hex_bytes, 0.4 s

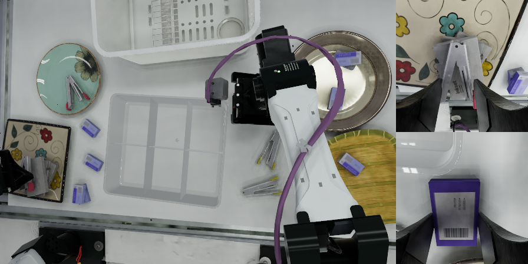R -2 682 77, -44 90 -5, 1 6 100, 57. L -596 622 -98, 2 96 26, 100 -3 2, 41. Camera 707, -20 98 2, 98 20 0

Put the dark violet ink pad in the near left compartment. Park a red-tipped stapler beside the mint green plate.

C1D6266C45C3820BDB83FC5A69496480C88782EAE4
